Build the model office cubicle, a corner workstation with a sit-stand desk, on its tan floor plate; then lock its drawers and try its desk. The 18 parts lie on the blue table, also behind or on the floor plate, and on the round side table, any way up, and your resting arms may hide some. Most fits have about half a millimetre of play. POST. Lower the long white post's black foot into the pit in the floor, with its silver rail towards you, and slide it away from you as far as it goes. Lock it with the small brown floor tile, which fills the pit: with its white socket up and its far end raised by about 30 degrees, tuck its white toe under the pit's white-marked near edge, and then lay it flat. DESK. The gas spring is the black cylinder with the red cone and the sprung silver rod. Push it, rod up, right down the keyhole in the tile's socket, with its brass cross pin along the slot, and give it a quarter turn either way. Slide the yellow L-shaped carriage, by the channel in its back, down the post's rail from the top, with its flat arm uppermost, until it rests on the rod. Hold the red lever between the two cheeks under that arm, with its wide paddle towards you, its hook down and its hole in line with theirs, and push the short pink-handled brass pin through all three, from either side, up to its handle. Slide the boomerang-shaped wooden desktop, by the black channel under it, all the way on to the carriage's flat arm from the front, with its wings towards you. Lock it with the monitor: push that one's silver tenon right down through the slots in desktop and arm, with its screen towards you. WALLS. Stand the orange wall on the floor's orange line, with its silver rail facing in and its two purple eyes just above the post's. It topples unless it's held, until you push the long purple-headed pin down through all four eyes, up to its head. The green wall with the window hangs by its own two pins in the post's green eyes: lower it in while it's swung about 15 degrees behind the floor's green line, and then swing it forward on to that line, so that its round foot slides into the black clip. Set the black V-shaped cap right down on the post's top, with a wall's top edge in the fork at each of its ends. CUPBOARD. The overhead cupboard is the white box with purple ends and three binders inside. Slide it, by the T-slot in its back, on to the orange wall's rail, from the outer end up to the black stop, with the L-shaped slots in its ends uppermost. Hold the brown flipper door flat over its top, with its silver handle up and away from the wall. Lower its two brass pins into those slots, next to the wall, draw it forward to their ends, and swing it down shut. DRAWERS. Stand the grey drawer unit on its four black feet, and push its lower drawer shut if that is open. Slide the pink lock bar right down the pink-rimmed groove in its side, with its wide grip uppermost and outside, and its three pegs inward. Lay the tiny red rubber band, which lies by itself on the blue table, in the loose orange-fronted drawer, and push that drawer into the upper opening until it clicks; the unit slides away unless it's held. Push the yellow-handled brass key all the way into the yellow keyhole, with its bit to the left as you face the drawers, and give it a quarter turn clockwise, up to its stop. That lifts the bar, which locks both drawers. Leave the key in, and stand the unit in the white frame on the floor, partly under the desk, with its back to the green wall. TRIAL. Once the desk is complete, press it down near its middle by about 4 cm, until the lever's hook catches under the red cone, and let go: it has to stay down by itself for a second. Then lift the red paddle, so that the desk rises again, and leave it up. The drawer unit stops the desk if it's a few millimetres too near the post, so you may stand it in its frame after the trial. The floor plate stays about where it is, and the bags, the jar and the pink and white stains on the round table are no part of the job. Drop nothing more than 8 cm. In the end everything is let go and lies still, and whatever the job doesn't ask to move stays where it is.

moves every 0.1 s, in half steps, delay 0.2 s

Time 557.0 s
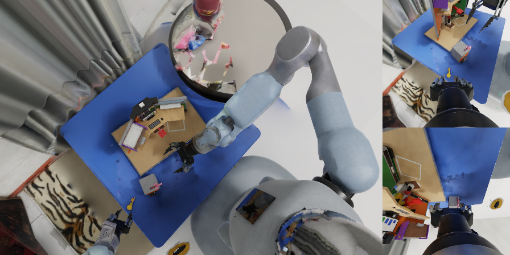C581 R478805261438571467547500412078e580700337 L436816215510591540596501474038e459694117

L506514480497498497500
L505516478495498498500
L504516476494496496500
L504516476494496496500
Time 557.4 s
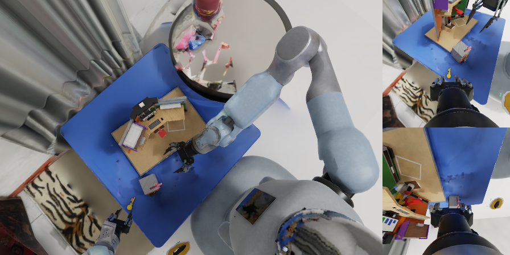C581 R478805261438571467547500412078e580700337 L436816215509591540596502474038e459694117

L503516477495496498500
L503514479495496498500
L505516478494498496500
L505524482494508496500
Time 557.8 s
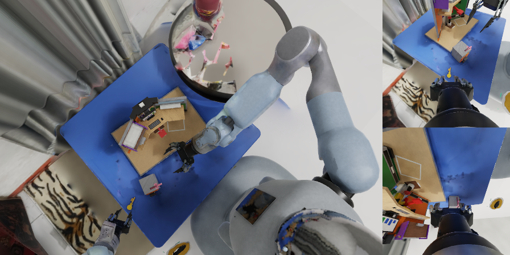C581 R478805261438571467547500412078e580700337 L436816215509591540597502474038e459694117

L500534487495516498500
L498538492495520498500
L498538490495520498500
L498536492495510498500
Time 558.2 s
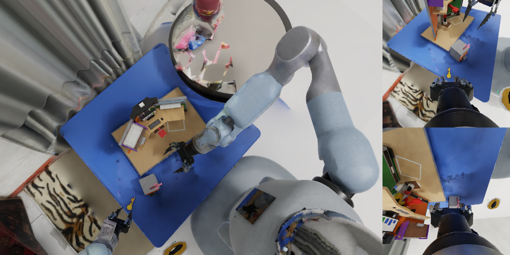C581 R478805261438571467547500412078e580700337 L436819216513591538593501464038e458698119

L501534488
L508532488495496498500
L506530484495496498500
L508528483495496498500
